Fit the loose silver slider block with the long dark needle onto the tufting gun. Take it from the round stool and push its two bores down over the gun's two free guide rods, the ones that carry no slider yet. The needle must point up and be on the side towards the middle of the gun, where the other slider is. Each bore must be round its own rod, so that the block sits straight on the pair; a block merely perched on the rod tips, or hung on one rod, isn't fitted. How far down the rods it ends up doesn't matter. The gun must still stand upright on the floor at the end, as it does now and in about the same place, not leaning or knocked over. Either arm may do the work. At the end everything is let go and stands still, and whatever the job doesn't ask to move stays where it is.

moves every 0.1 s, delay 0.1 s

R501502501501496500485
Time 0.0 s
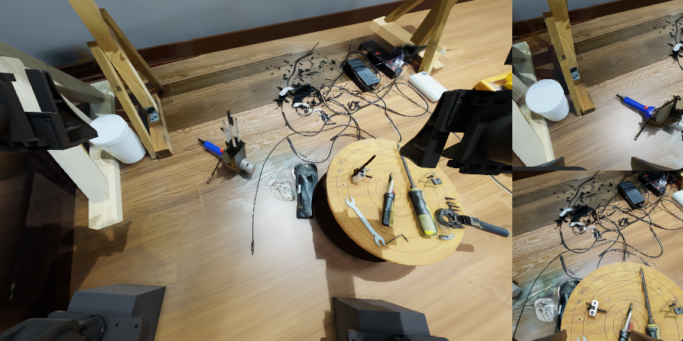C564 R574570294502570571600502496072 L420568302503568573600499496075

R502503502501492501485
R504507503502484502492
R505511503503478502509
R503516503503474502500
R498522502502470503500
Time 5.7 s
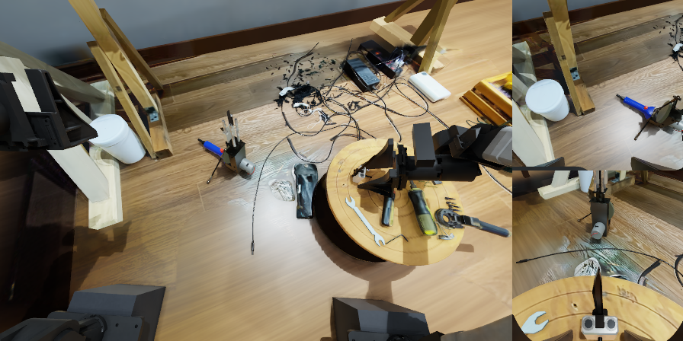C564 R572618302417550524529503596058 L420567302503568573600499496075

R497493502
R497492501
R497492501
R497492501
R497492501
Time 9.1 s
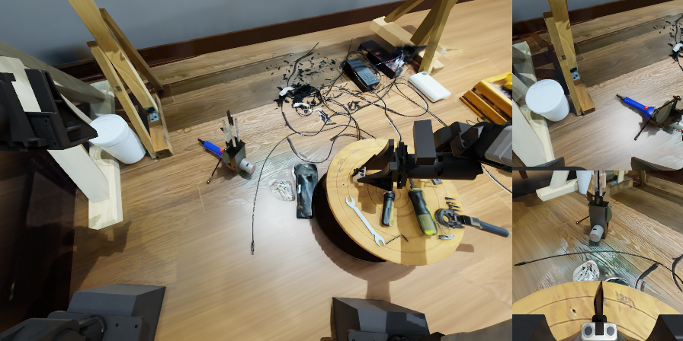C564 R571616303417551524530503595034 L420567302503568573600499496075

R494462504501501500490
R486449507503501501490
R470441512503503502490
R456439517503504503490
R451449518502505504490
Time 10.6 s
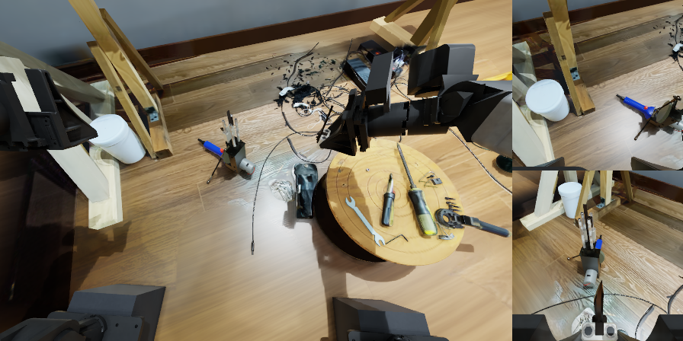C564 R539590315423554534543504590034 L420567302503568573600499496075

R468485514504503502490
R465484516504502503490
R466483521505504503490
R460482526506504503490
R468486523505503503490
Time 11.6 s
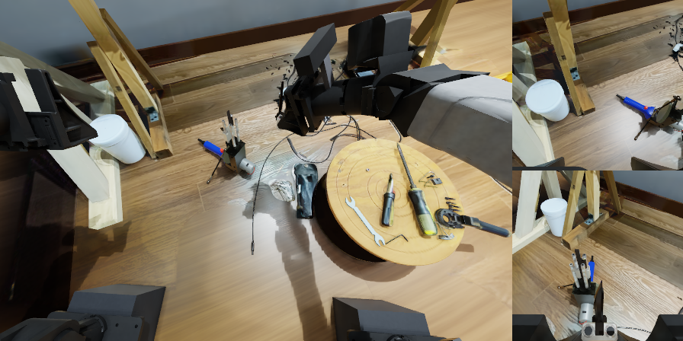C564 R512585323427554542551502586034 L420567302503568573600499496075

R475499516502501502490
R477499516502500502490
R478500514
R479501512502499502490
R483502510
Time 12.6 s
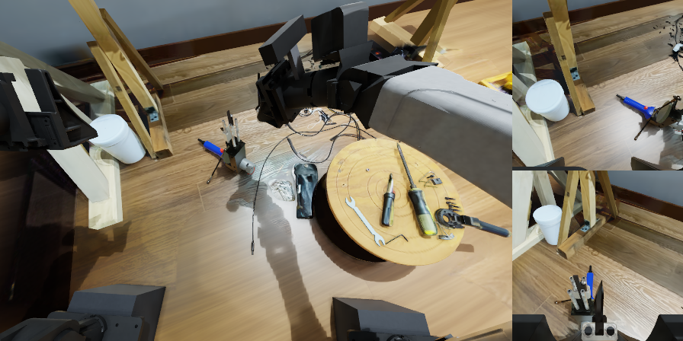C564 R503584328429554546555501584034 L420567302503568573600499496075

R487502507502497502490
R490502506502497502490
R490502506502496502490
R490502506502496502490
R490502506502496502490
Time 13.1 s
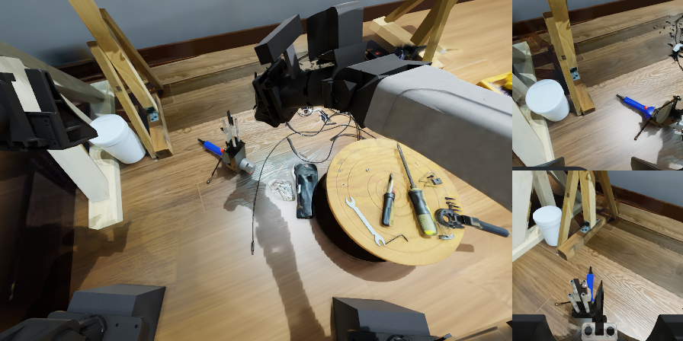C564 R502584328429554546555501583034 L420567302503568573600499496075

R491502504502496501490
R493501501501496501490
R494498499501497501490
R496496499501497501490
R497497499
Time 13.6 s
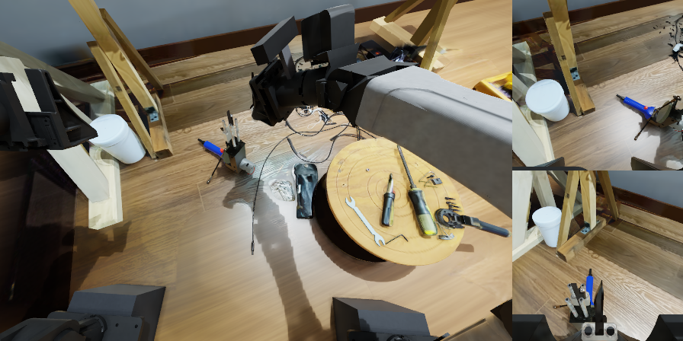C564 R500585330428553545554501584034 L420567302503568573600499496075

R499498499
hold
R501502499
R501502499
R501502499
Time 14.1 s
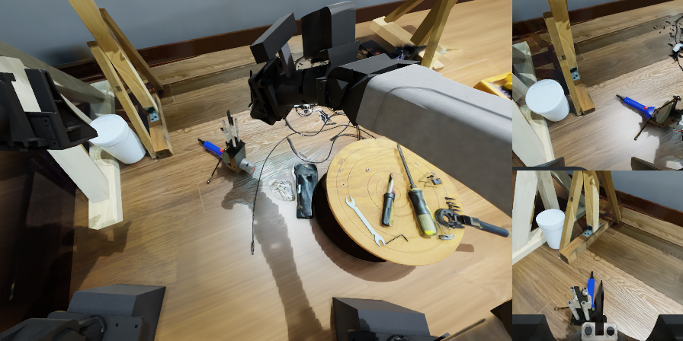C564 R500584330427552545552500585034 L420567302503568573600499496075

R501502499
R501502499
R501502499
R501502499
R501502499
R501502499
R501502499
R501502499
R501502499
R495494499
R489486498500501500490
R480483498
R474483498501503501490
R474492499499504500490
R477501499498506500490
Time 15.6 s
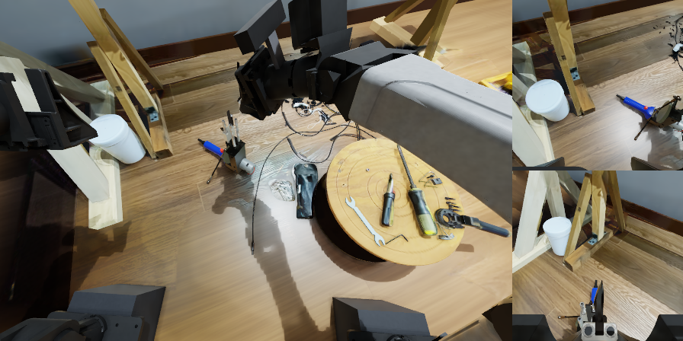C564 R491577328425549544549498587034 L420567302503568573600499496075

R484508502497507499490
R490510504497507499490
R494509507499507500490
R497507508500506500490
R499506508501506501490
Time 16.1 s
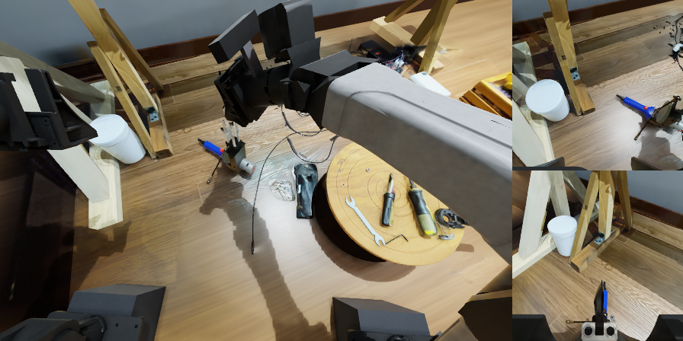C564 R485582326426552543551501586034 L420567302503568573600499496075

R499507508502505501490
R500510507501505501490
R501515505500504500490
R502519503499504500490
R502518502498504500490
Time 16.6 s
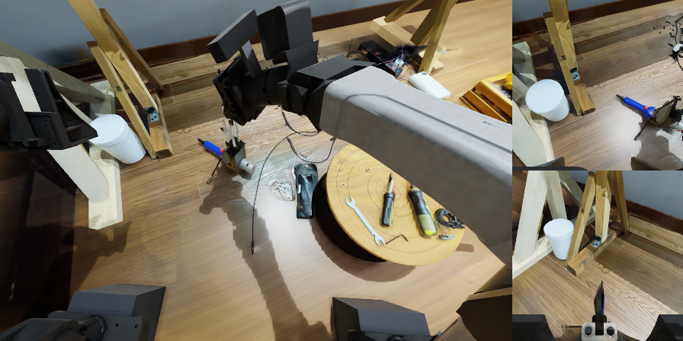C564 R485582328426550545551499586034 L420567302503568573600499496075

R502516502499504500490
R502514503499504500490
R502512503499504500490
R502510503499504500490
R502510503499504500490
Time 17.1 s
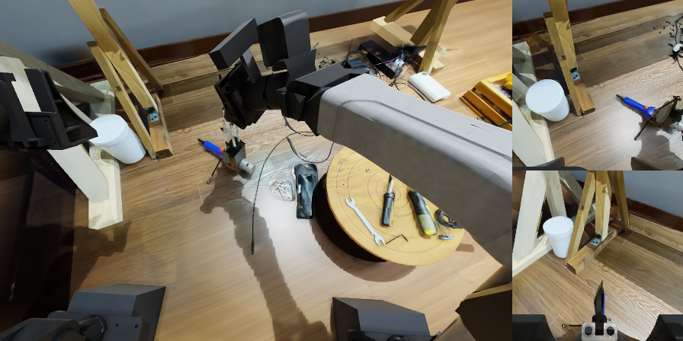C564 R485584328426550545551499586034 L420567302503568573600499496075

R502510502499504499490
R502511502498504499490
R502511502498504499490
R502510501498503499490
R502508501
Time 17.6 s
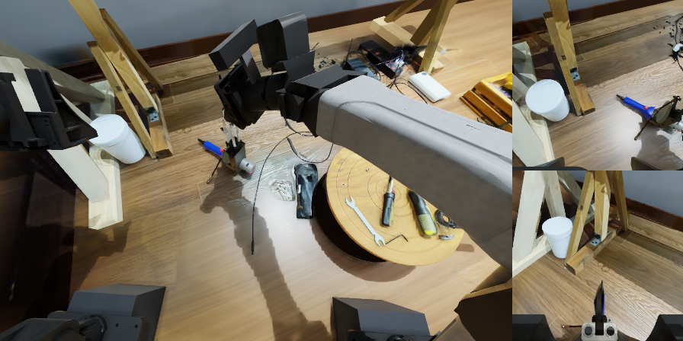C564 R485586328427551546553500585034 L420567302503568573600499496075

R501504501
hold
R500498501
R500498500
hold
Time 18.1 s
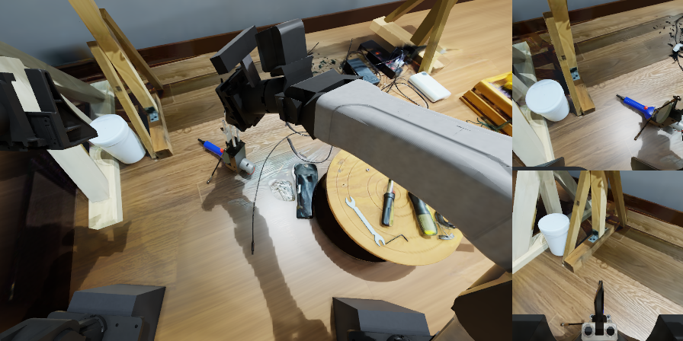C564 R485587328428551546554500584034 L420567302503568573600499496075

hold
R500500500
R500503500
R500504500
R500506500499500500490
R500507500
R500507501499500499490
R500509501
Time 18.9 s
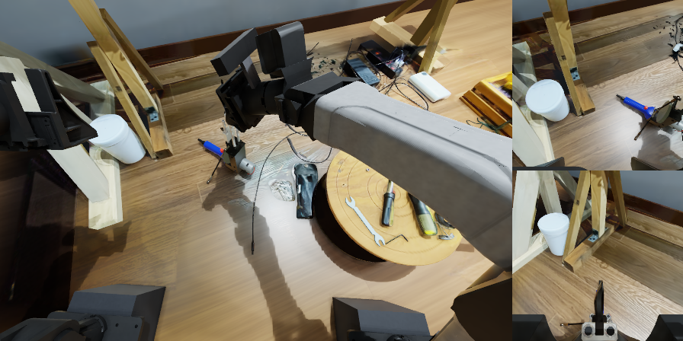C564 R485588328428551546554500584034 L420567302503568573600499496075

R501510501498500499490
R500509500
R500508500
R501506500
R501505500
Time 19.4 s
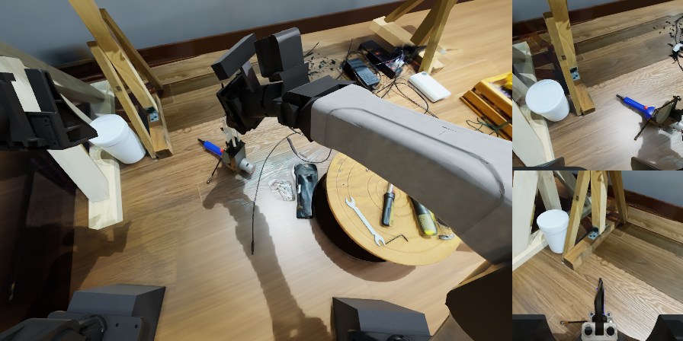C564 R485590328428552546554501584034 L420567302503568573600499496075

R501504501
R500503501
R500503501
R500502501
R501501500
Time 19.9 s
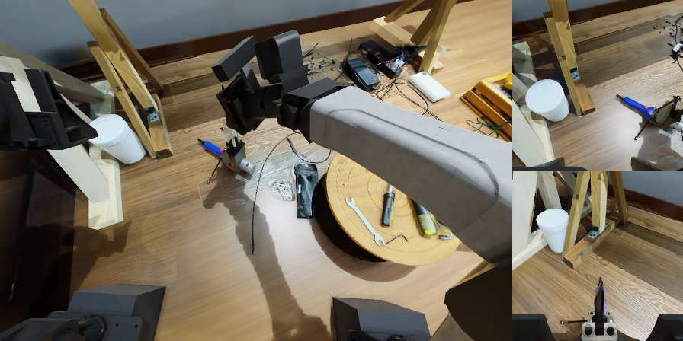C564 R485591328428553545554501584034 L420567302503568573600499496075

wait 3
R501502500
R501505500
R501507500
R501508500
R501508501
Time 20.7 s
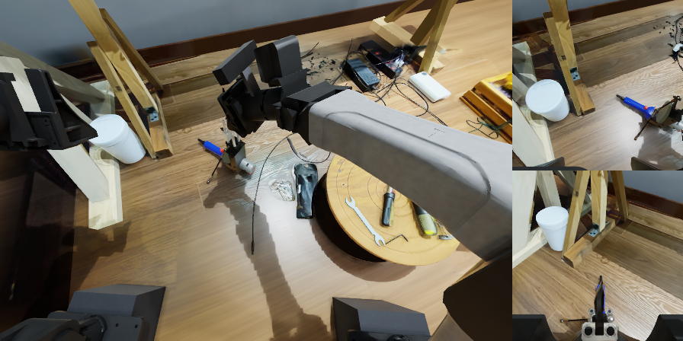C564 R485593328428553545554501584034 L420567302503568573600499496075

R501508501501500501490
R501509501
R501510501502500501490
R500508501
R500508501
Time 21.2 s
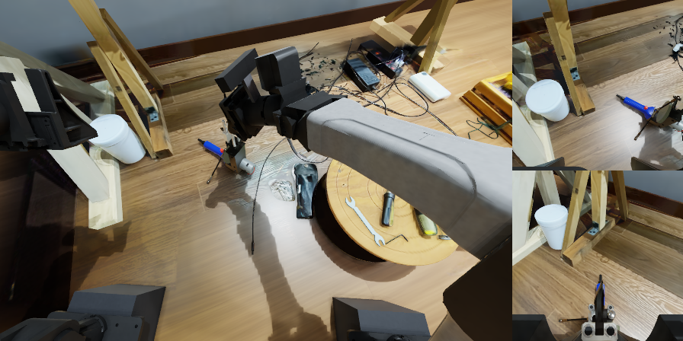C564 R485597328428552546554501584034 L420567302503568573600499496075

R501508501
R501508501
R501510501
R501511501
R501510501
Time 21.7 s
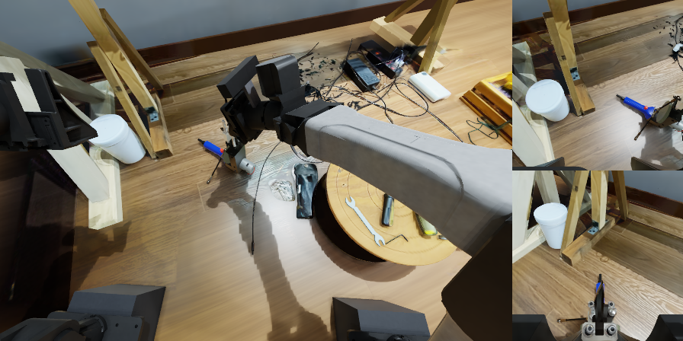C564 R485599328428551546554500584034 L420567302503568573600499496075

R501510501
R501510501
R501510501
R501510501
R501511501
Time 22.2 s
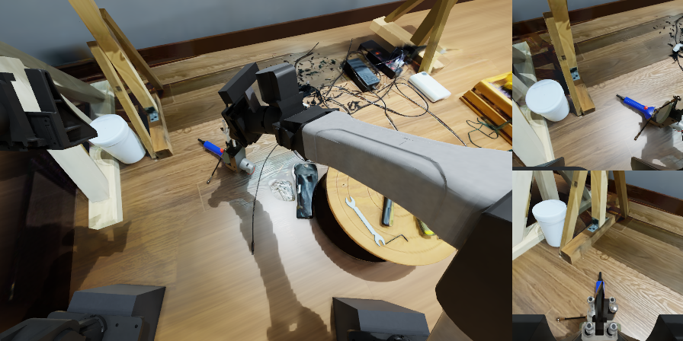C564 R485602328428551546554500584034 L420567302503568573600499496075

R501510501
R501510501
R501510501
R501509501
R501510501
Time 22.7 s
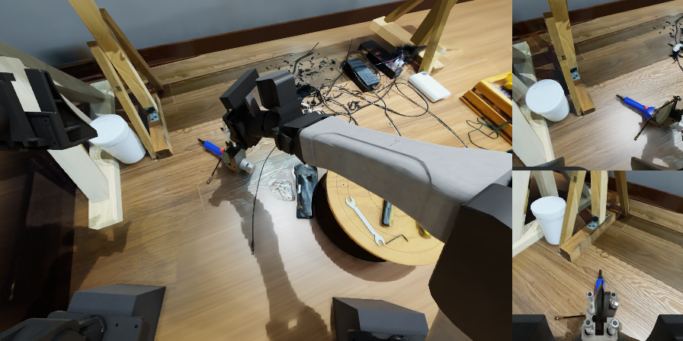C564 R485606328428551546554500584034 L420567302503568573600499496075

R501510501
R501510501
R501510501
R501510501
R501510501
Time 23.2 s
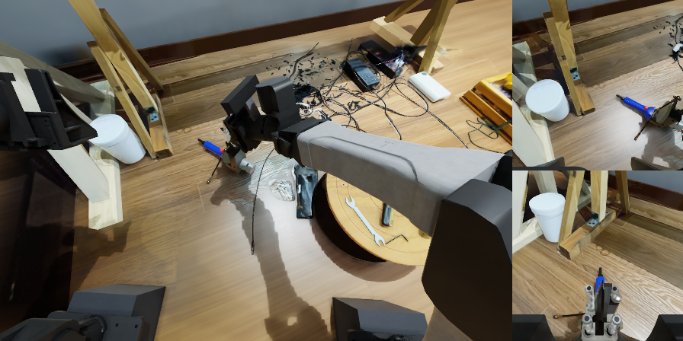C564 R485609328428551546554500584034 L420567302503568573600499496075

R501507501
R502504501
R501502501
R501501501
hold
R502501501
R501502500
hold
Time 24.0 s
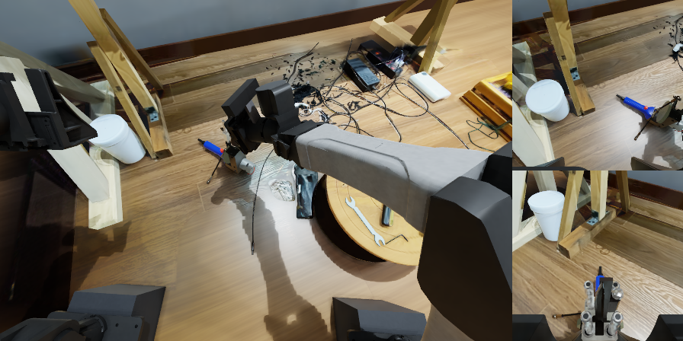C564 R485610328428551546554500584034 L420567302503568573600499496075

hold
hold
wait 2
R500500500501500500523
R500500500501500500523
R500500500501500500523
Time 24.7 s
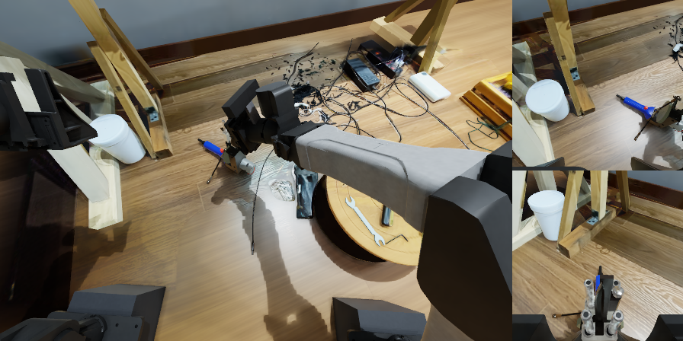C564 R485611328428551547554500584052 L420567302503568573600499496075

R501500500500500500505
hold
R501501498
R500501498
R501501498
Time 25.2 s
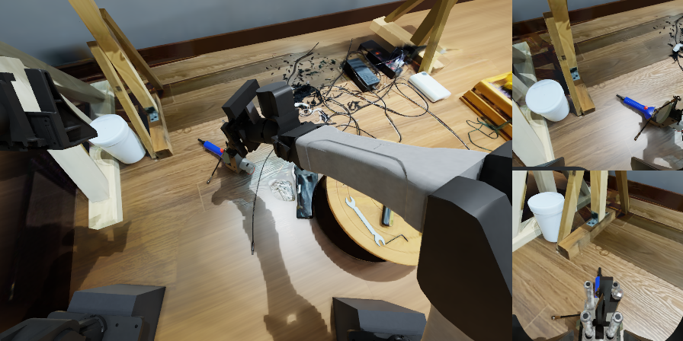C564 R485611328427551547554500584057 L420567302503568573600499496075

hold
R502500498
R503499497
R508497494
R511494492
R518485488
R524470488504500502500
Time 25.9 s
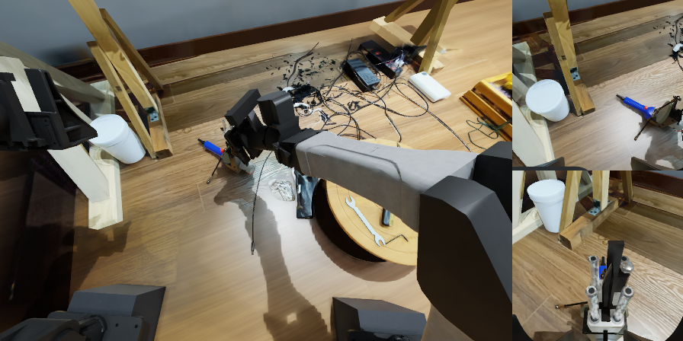C564 R488618323430556543554503584057 L420567302503568573600499496075

R531449487507499504500
R534434486509499505500
R528434488509498505500
R521444488507497504500
R510465490503496503500
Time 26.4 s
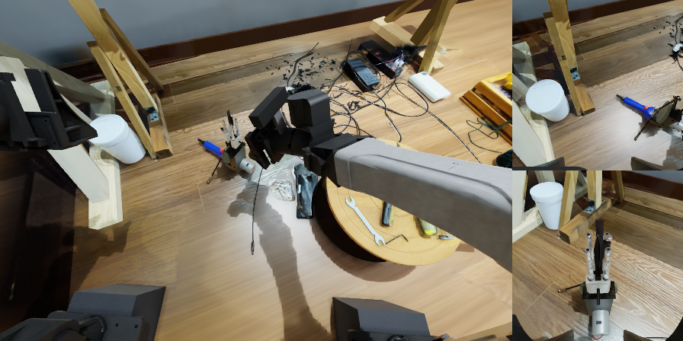C564 R501603319430552549557499582057 L420567302503568573600499496075

R505483489500496501500
R503492490498496500500
R502492491499497500500
R501489493500497501500
R501488494500497501500
